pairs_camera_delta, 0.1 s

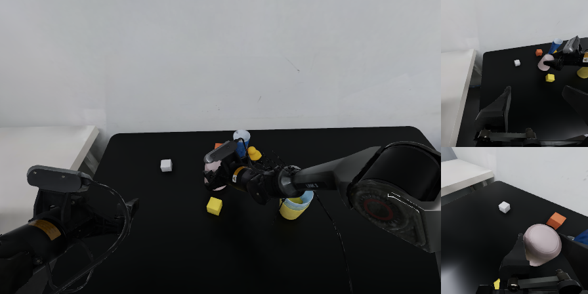R -16 62 673, -50 -8 86, 77 -50 40, 60. L -211 102 429, 17 -15 98, 98 12 -15, 100. Camera 629, -4 -66 -75

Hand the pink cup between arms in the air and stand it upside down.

R: position x=+1 y=+4 z=+7 rotation rx=-0.2 ry=-0.1 rz=+0.4 grip=-6 | L: position x=+0 y=+0 z=+0 grip=+1
